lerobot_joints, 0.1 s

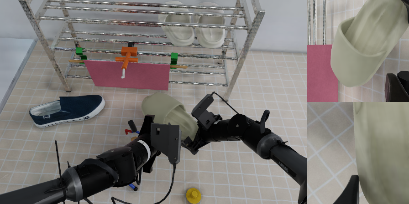R joints 19 104 -64 37 30 -61, 379 -86 83, 35 46 -82, 80 -60 1, 92. L joints -54 86 -60 43 32 13, 309 23 178, 66 -28 -69, -73 -1 -69, 15. Camera 10 11 764, 58 5 -81, 8 -100 0
{"right_j1.pos": 19.4, "right_j2.pos": 103.7, "right_j3.pos": -64.0, "right_j4.pos": 37.2, "right_j5.pos": 30.4, "right_j6.pos": -61.0, "right_grip.pos": 93, "left_j1.pos": -54.3, "left_j2.pos": 86.2, "left_j3.pos": -59.6, "left_j4.pos": 43.1, "left_j5.pos": 32.1, "left_j6.pos": 13.0, "left_grip.pos": 15}

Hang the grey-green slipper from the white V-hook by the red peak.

{"right_j1.pos": 17.3, "right_j2.pos": 117.6, "right_j3.pos": -78.5, "right_j4.pos": 44.1, "right_j5.pos": 40.1, "right_j6.pos": -80.3, "right_grip.pos": 51, "left_j1.pos": -54.3, "left_j2.pos": 86.2, "left_j3.pos": -59.6, "left_j4.pos": 43.1, "left_j5.pos": 32.1, "left_j6.pos": 13.0, "left_grip.pos": 0}
